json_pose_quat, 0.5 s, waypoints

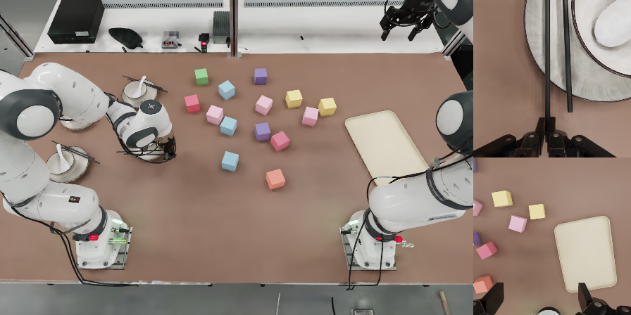R 511 -534 500, -9 3 -100, 4 -100 -3, 86. L 322 279 38, 0 0 -100, 100 -2 0, 5. Camera -242 -7 1119, 45 0 -89, 0 -100 0
{"right": {"position": [0.511, -0.534, 0.500], "rotation": [0.014, -0.999, -0.020, 0.043], "gripper": 0.086}, "left": {"position": [0.322, 0.279, 0.038], "rotation": [0.002, 0.716, 0.699, 0.001], "gripper": 0.005}}

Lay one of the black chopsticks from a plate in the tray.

{"right": {"position": [0.506, -0.481, 0.456], "rotation": [0.052, -0.998, -0.009, 0.036], "gripper": 0.080}, "left": {"position": [0.313, 0.279, 0.056], "rotation": [0.002, 0.715, 0.699, 0.001], "gripper": 0.000}}
